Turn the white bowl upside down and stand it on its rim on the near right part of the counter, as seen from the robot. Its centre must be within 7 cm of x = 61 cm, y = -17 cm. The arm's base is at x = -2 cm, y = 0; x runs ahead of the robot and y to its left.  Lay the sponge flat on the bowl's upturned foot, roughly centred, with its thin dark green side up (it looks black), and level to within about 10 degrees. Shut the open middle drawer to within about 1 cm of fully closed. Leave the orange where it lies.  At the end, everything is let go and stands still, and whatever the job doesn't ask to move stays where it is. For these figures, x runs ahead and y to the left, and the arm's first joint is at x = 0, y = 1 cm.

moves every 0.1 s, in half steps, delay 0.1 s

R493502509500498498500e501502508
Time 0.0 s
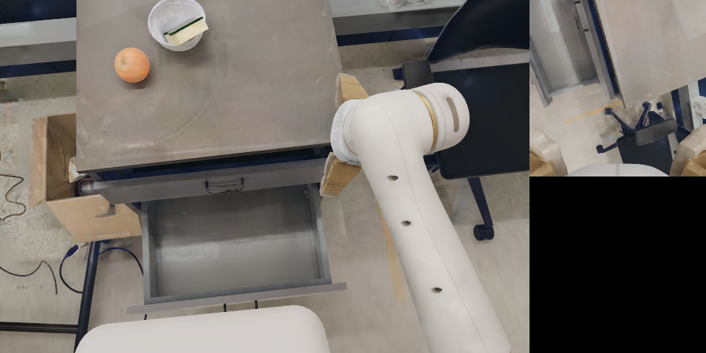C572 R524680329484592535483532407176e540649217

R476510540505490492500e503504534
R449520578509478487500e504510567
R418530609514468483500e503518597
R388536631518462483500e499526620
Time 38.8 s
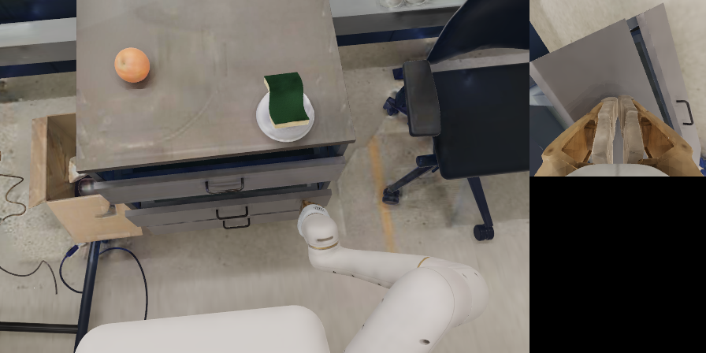C572 R529836334488583555533451581000e573700262

R494494540
R496496524
R499496514
R501480494502500500525
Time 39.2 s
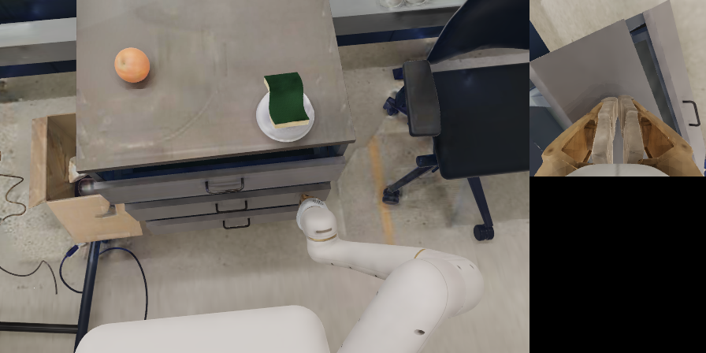C572 R529836338488583555533451581000e572700264

R502466476502500500525
R505444464502500500540
R508434461502500500531
R508454479502500498517
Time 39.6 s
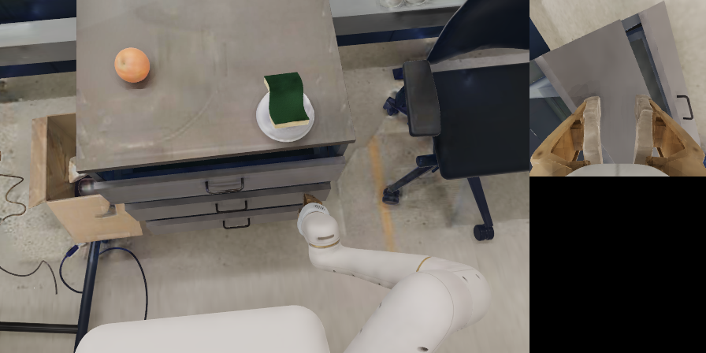C572 R529829332488583555533451581042e571695259

R504480496
R498496502
hold
hold
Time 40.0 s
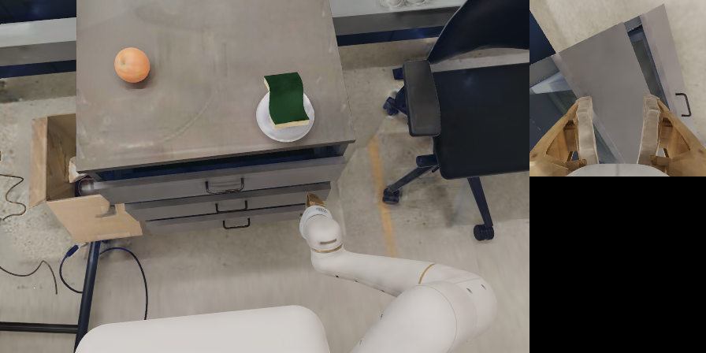C572 R530825330488582555532450581052e570690255

hold
hold
hold
hold
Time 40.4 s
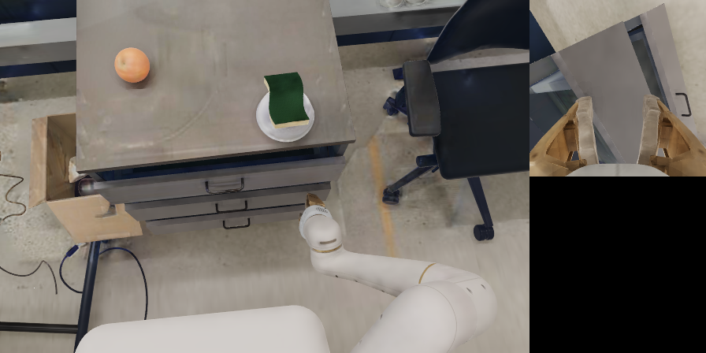C572 R530825331488582555532450581052e570690255

hold
hold
hold
hold
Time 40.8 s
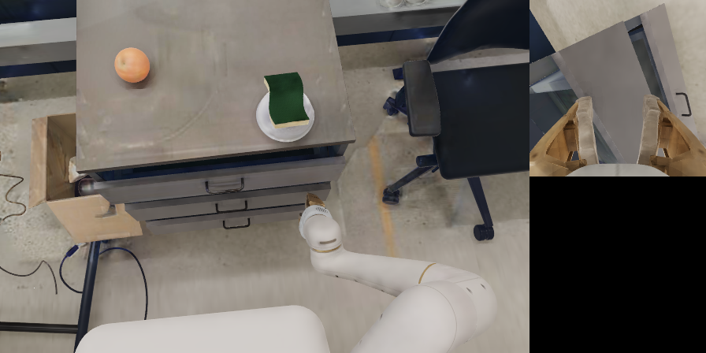C572 R530825331488582555532450581052e570690255

hold
hold
hold
hold
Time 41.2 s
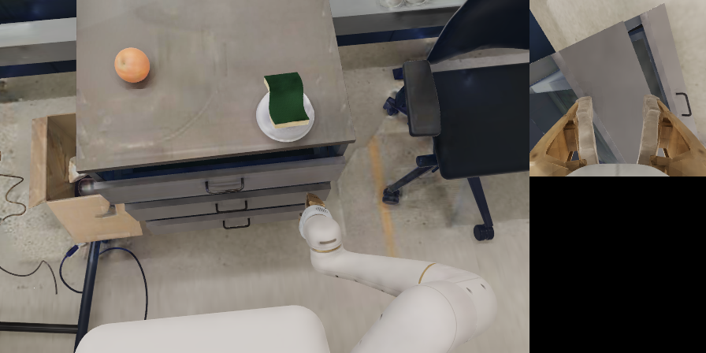C572 R530825331488582555532450581052e570690255

done
